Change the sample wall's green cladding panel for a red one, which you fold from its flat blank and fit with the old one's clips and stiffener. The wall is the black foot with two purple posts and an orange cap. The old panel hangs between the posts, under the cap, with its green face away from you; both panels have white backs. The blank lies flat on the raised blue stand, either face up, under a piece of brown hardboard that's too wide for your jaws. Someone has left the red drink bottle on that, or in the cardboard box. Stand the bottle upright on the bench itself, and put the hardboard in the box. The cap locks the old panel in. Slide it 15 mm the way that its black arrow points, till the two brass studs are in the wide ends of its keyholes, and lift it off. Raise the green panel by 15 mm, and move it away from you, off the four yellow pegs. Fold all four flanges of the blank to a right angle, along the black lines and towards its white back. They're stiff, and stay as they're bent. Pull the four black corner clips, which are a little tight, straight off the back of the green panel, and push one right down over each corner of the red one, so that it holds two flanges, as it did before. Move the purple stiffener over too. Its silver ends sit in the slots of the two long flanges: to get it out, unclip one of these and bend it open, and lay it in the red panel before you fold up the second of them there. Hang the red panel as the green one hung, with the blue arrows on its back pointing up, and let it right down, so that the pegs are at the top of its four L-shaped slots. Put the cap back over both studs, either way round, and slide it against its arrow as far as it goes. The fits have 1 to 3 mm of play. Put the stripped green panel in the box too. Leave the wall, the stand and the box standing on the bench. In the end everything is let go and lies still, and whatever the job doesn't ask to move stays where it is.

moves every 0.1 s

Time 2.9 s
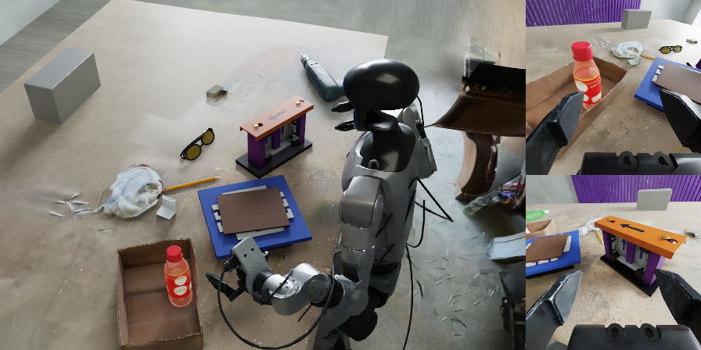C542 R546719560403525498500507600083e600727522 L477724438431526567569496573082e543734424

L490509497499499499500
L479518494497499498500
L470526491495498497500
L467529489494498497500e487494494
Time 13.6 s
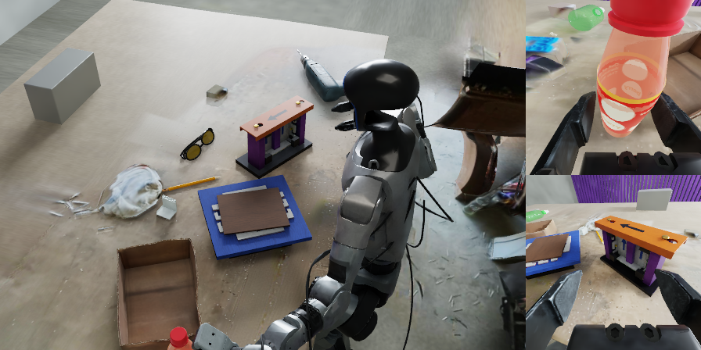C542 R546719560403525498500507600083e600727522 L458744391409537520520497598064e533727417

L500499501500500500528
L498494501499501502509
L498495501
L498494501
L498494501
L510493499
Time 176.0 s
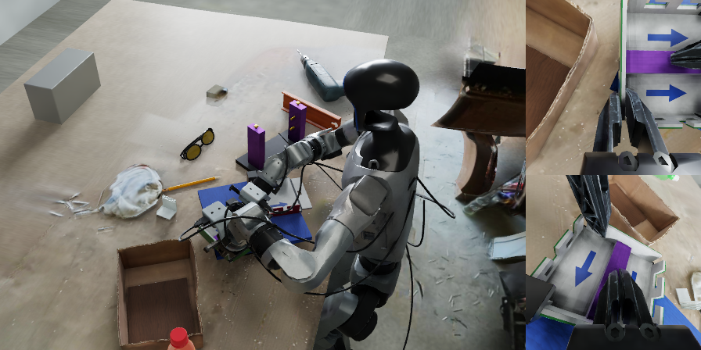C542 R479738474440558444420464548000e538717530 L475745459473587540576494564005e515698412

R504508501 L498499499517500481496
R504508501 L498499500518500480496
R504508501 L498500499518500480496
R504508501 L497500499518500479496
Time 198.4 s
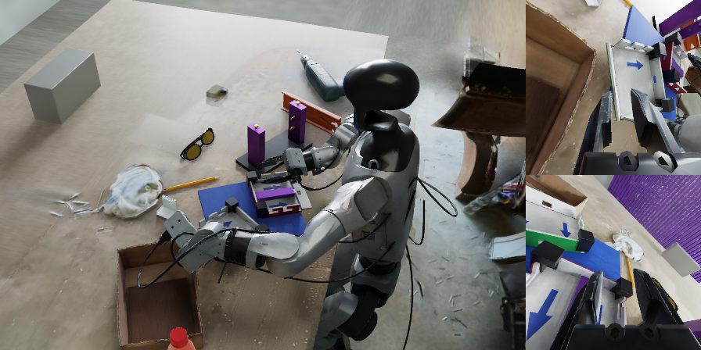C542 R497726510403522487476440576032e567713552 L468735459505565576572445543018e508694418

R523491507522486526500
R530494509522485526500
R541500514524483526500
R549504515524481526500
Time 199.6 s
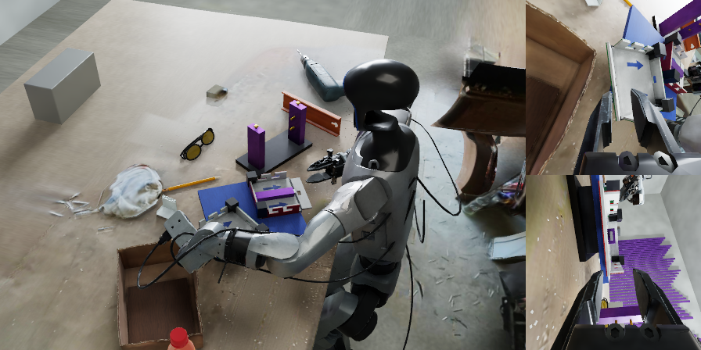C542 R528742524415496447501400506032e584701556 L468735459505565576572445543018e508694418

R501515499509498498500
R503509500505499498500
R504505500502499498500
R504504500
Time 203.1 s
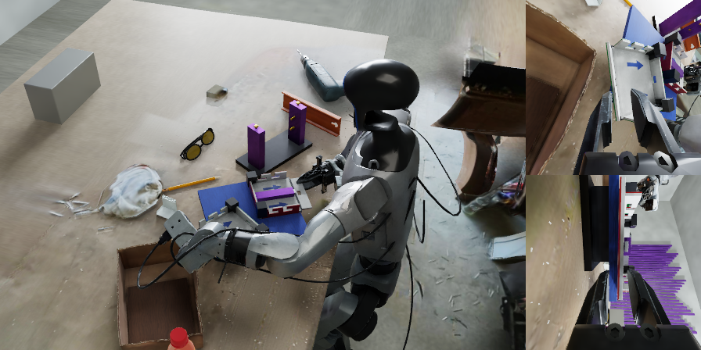C542 R522745518417503444498400499019e582704556 L468735459505565576572445543018e508694418

R496497501499501501482
R496497501499501501482
R496498501500501501494
R496499501
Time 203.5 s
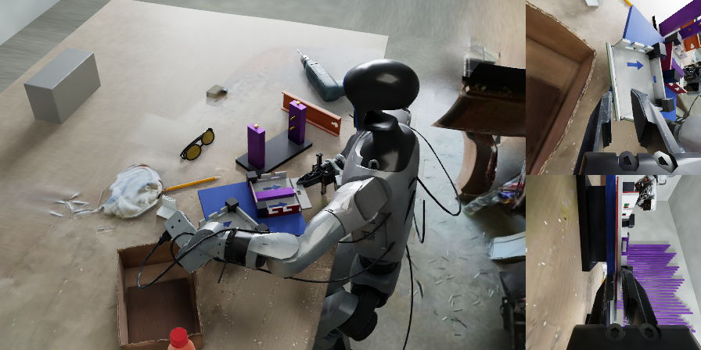C542 R522744518417501444499400500005e582704556 L468735459505565576572445543018e508694418

R496499501
R496500501
R497500501
R497500501
R497499501
R497499501
R497499501
R497500501
R497500501
R497500501
R497499501
R497500501
R497500501
R497500502
R498499502
R498499502
R498499502
R498500502
R498500502
R498500502
R498500502
R498499501
R498499502
R498500501
R499500501
R499500501
R499500501
R498498502502501491496
R498497501504501481496
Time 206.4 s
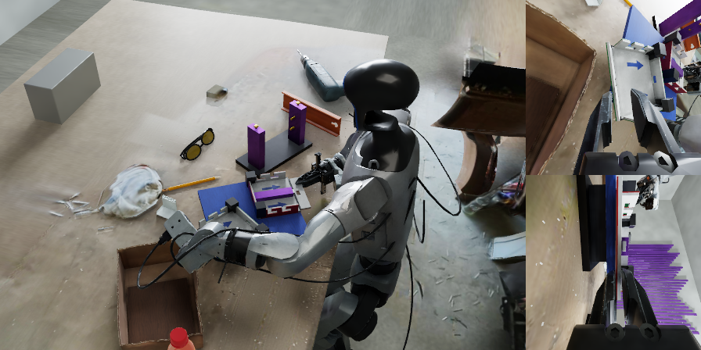C542 R521744518417507444493400498005e581702556 L468735459505565576572445543018e508694418

R498497501506501474496
R498497499506501473496
R498498499505501472496
R498498499505501472496
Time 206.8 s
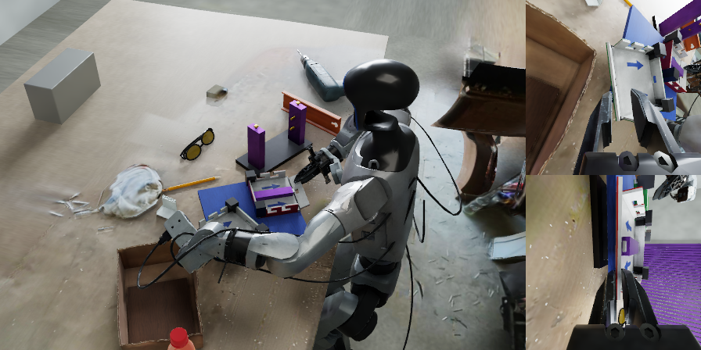C542 R520742519424538447461408490005e581691558 L468735459505565576572445543018e508694418

R499499499505501472496
R499499498506501472496
R499499499506501472496
R499498499506501472496
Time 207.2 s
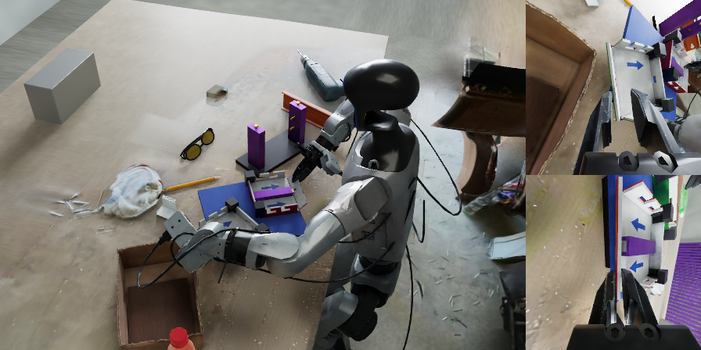C542 R519741518441564451434427484005e579685559 L468735459505565576572445543018e508694418

R500499500505501471496
R500500500505501471496
R497500502506500471496
R496500503507498472496
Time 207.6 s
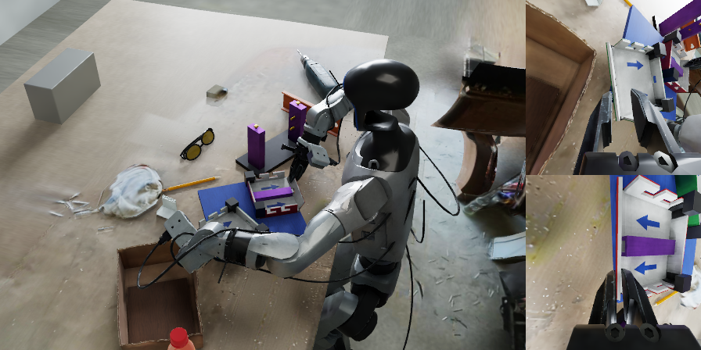C542 R518741518467584456414455478005e571687559 L468735459505565576572445543018e508694418

R493500503507497472496e462518497
R492501505508497472496e459517494
R491500505508497473496
R491500507508498474496
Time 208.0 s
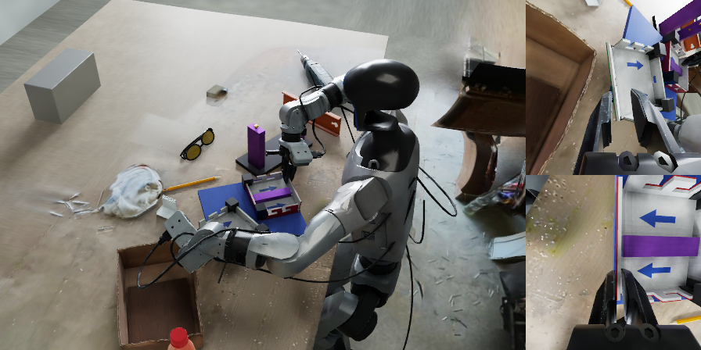C542 R515741517500593463406487469005e556692557 L468735459505565576572445543018e508694418

R492501506507498478496
R492501506506499482496
R494500505504501491496
R496500503502502496496e492494496
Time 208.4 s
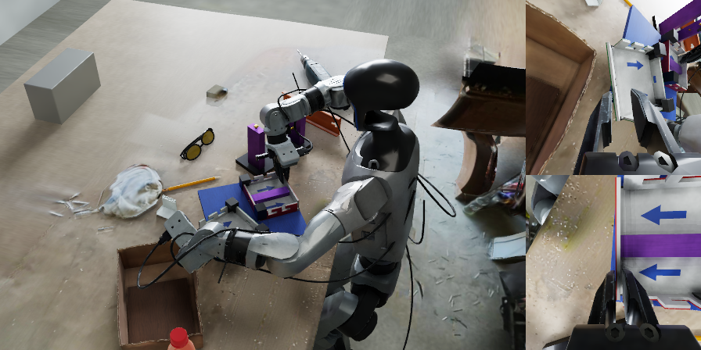C542 R513741518518593469406507465006e547693553 L468735459505565576572445543018e508694418

R498500503e498494500
R498500503
R498500503
R498500503
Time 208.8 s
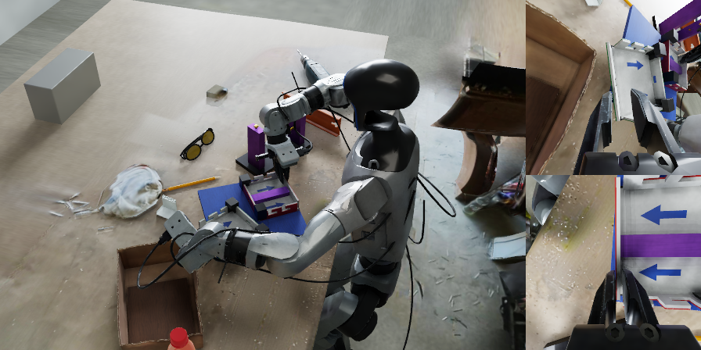C542 R513741518518593469406507466006e546692553 L468735459505565576572445543018e508694418

R498500503
R498500503
R499500501500501500495
R500500500500500500495
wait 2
R500500501500501500515
R500500501500501500515
R499499500500501500512
R495496498
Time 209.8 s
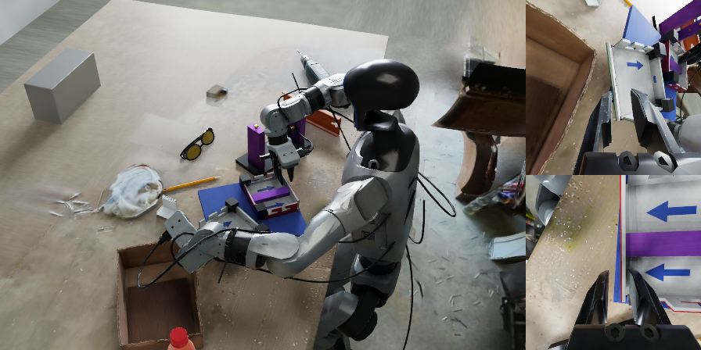C542 R515742518521593469406510467019e547692553 L468735459505565576572445543018e508694418

R495496498
R495496498
R494496498
R494483498
R494470497499501503500
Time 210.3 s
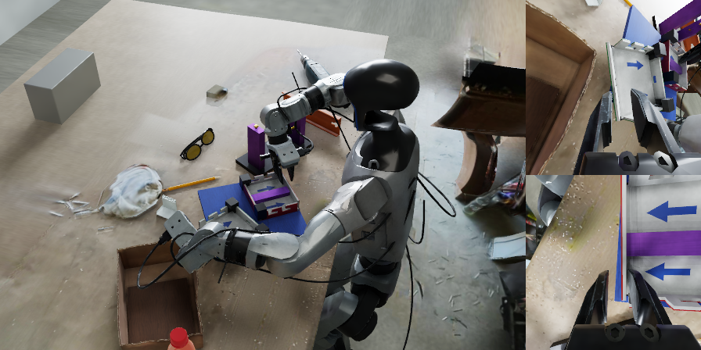C542 R515740519521593470406511467020e547691553 L468735459505565576572445543018e508694418

R485465490494510507500e502476502
R477468483489518511500e504480503
R471475476484526512511 L502501503500501501500
R468480473482530512511 L505502507500503502500
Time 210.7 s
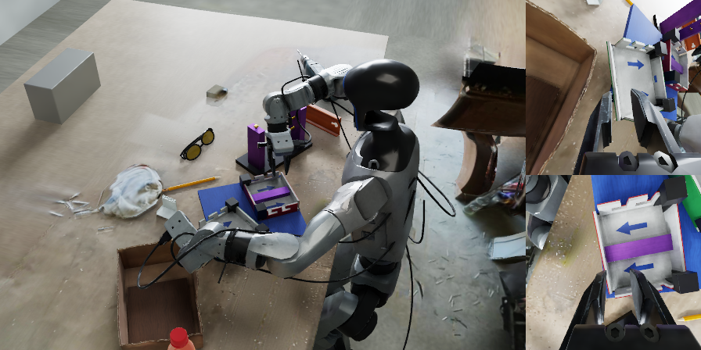C542 R509731514505590456401500488027e548686554 L469736459505566575572445543018e508694418

R463480470481533512513 L508502510500505503492
R461480470481534511508 L508501513501506505492
R460483468481535509507 L509501514501507505492
R459485468480535508500 L509500515501508506500
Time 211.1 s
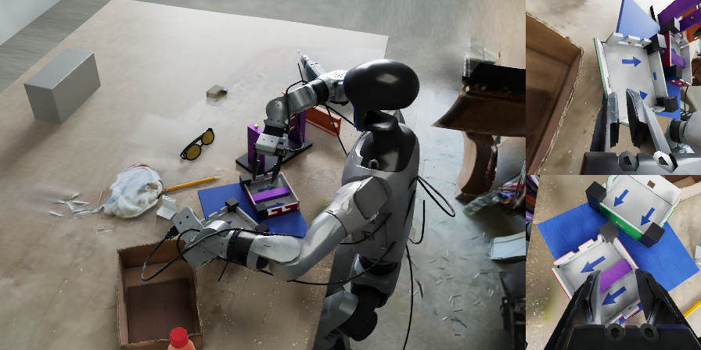C542 R497728503476577442405492530038e546691553 L472737463508566574577449538006e509695417

R459491470480534507500 L510500516501508506493
R458495474481534507500e487541480 L512501517501508506500
R461499481483530507500e491542479 L513502518501509506500
R463499490486528508500 L513501519501510507500
